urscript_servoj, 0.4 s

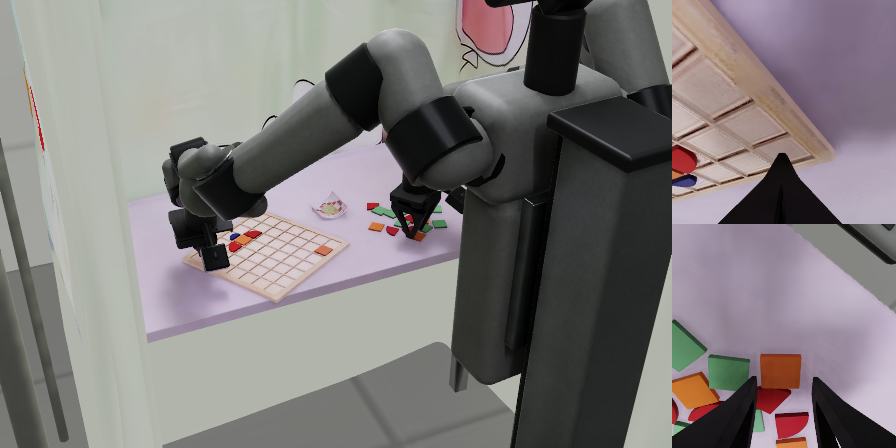R joints -50 28 -64 -78 -94 -68 -26, 418 -114 20, 0 0 -100, -52 86 0, 35. L joints -36 37 -37 -71 -115 -53 -12, 539 274 18, 36 -3 -93, 9 100 0, 0. Camera -724 656 867, 76 -40 -52, -46 -89 0
servoj([-0.8701, 0.4916, -1.1198, -1.3679, -1.6480, -1.1817, -0.4466]) # right
rq_move(156) # right
servoj([-0.6319, 0.6499, -0.6483, -1.2398, -1.9991, -0.9172, -0.2146]) # left
rq_move(255) # left

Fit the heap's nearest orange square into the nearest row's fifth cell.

servoj([-0.8556, 0.4917, -1.1231, -1.3650, -1.6687, -1.1673, -0.4354]) # right
rq_move(157) # right
servoj([-0.6350, 0.6401, -0.6477, -1.2243, -2.0068, -0.9261, -0.2085]) # left
